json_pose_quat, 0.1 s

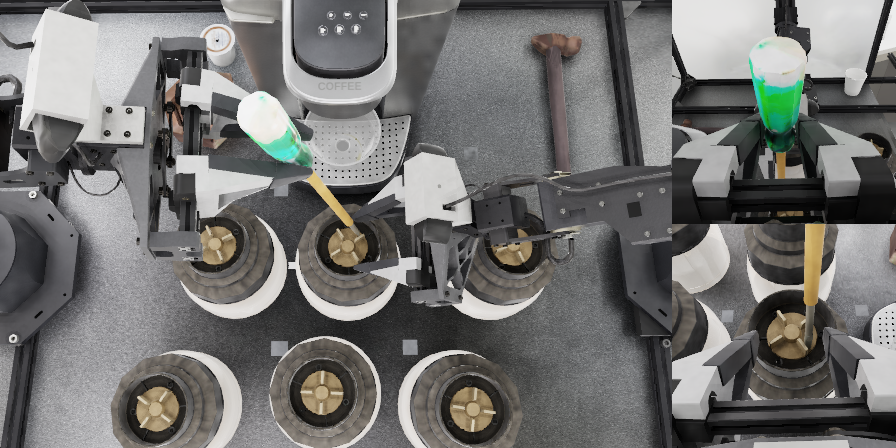R -3 -19 164, -1 82 -57, 100 1 -1, 50. L 5 35 400, 2 -98 -17, -100 -2 -1, 23. Camera -163 -2 805, 27 2 -96, 0 -100 -2
{"right": {"position": [-0.003, -0.019, 0.164], "rotation": [0.332, -0.627, -0.628, -0.321], "gripper": 0.050}, "left": {"position": [0.005, 0.035, 0.400], "rotation": [0.447, 0.545, -0.538, 0.462], "gripper": 0.023}}

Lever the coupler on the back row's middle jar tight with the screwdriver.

{"right": {"position": [-0.003, -0.020, 0.160], "rotation": [0.324, -0.631, -0.631, -0.316]}, "left": {"position": [-0.002, 0.033, 0.399], "rotation": [0.450, 0.541, -0.543, 0.458], "gripper": 0.000}}
